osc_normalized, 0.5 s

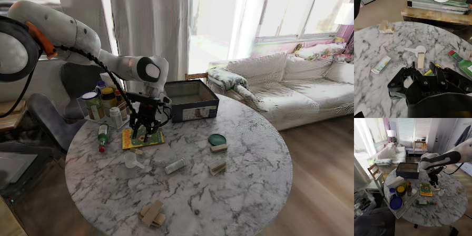R 580 -75 84, -61 -12 -78, -19 98 -1, 54. Camera 217 -514 573, 67 47 -57, 57 -82 1

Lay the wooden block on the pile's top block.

[-0.090, 0.000, -0.152, 0.005, -0.004, 0.025, -0.21]
